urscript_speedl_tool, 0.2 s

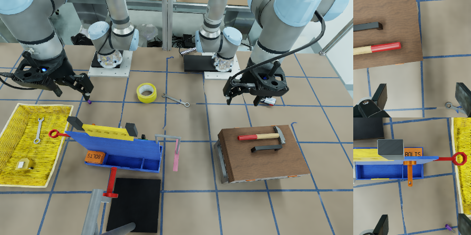R -314 464 325, -6 99 -8, -99 -5 10, 88. L 245 457 313, 2 99 -12, -100 2 3, 87. Camera 813, 5 87 49, 100 -5 0

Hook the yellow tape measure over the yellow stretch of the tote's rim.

speedl(in_tool([0.024, 0.023, -0.023, 0.03, 0.25, -0.05]), a=5) # right
rq_move(0) # right
speedl(in_tool([0.000, 0.000, 0.000, 0.00, 0.00, 0.00]), a=5) # left
rq_move(1) # left
